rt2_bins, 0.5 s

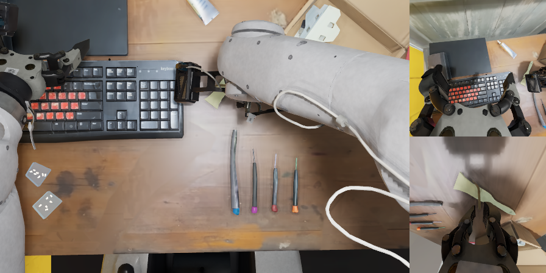R 399 -69 18, 0 1 -100, 100 -6 0, 16. L 450 240 207, 78 -14 -61, -16 -99 3, 121. Camera 290 -6 858, 1 1 -100, 1 -100 -1

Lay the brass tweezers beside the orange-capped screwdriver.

0 128 128 128 127 128 128 255 128 128 128 128 128 128 0
